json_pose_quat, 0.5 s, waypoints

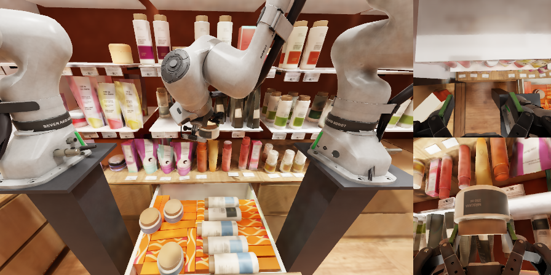R 145 -31 623, 72 -25 -65, 33 94 0, 76. L 137 683 956, 49 -1 -87, 1 -100 2, 91. Camera -427 -3 851, 89 -3 -46, -2 -100 1
{"right": {"position": [0.145, -0.031, 0.623], "rotation": [0.414, 0.151, 0.895, -0.069], "gripper": 0.076}, "left": {"position": [0.137, 0.683, 0.956], "rotation": [0.008, 0.968, 0.009, 0.251], "gripper": 0.091}}

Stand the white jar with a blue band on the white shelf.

{"right": {"position": [0.227, -0.072, 0.636], "rotation": [0.400, 0.174, 0.897, -0.076], "gripper": 0.036}}
